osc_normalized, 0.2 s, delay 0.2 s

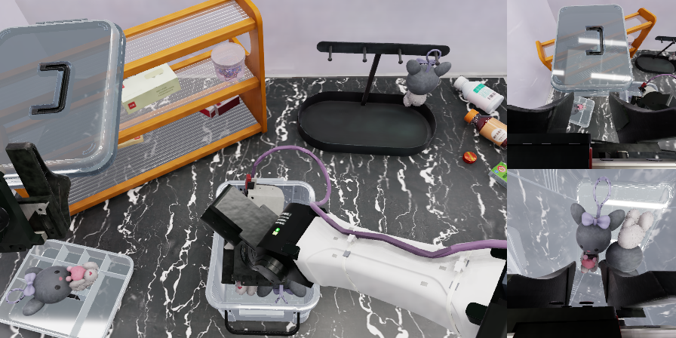R 231 57 49, 34 26 -90, 8 -97 -24, 49. L 220 272 351, 94 10 -32, 10 -99 -2, 69. Camera 4 0 705, 56 7 -83, 4 -100 -6

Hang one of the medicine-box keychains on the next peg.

[-0.001, 0.006, -0.040, 0.000, 0.000, 0.000, -0.04, 0.002, -0.003, 0.001, 0.006, -0.002, 0.000, 0.37]
